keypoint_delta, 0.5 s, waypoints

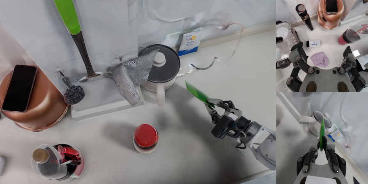R 239 710 268, -72 11 68, 49 -62 62, 9. L -472 563 -11, 8 60 80, 99 1 -11, 121. Camera 866, 0 92 39, 100 0 0

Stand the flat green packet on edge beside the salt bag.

R479479594557540538560567525
